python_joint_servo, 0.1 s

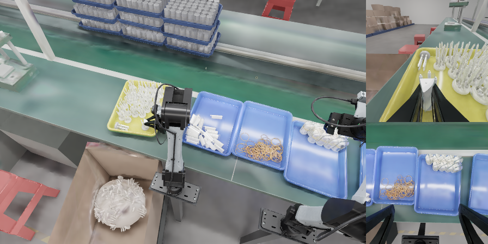R joints -12 78 98 -83 -7 -11, 282 -268 312, 47 3 -88, 3 -100 -2, 98. L joints 13 117 53 -38 -80 -102, 234 456 69, -26 95 -17, 96 27 0, 15. Camera -234 107 923, 52 18 -84, 33 -95 -1
right.servo_j([-0.209, 1.355, 1.709, -1.449, -0.120, -0.198])
right.gripper.move(0.098)
left.servo_j([0.229, 2.043, 0.926, -0.661, -1.400, -1.782])
left.gripper.move(0.015)

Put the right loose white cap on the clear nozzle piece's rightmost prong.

left.servo_j([0.228, 2.044, 0.930, -0.681, -1.379, -1.782])
left.gripper.move(0.012)
